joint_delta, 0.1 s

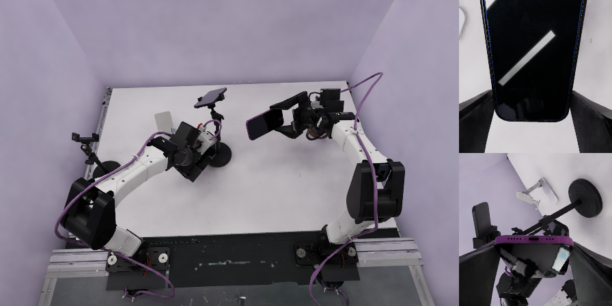R joints 1 92 69 -20 -40 74, 404 -166 214, 56 65 -52, -52 -21 -83, 71. L joints -34 86 62 -40 -7 12, 284 149 104, 43 -14 -89, -64 -74 -20, 77. Camera -185 7 963, 52 -1 -85, -3 -100 -1

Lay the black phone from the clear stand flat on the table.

R500500500500500500459 L445483485473456357459
